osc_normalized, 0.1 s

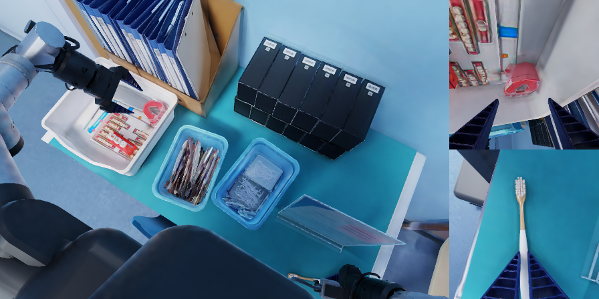R 196 -308 14, -12 34 -93, 94 34 0, 12. L 371 455 100, 25 -49 -83, 97 20 16, 76. Camera 150 0 867, 27 16 -95, 50 -87 0

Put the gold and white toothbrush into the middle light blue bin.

[0.000, 0.000, 0.000, 0.000, 0.000, 0.000, 1.00, -0.001, -0.010, -0.018, 0.000, 0.000, 0.000, -0.47]
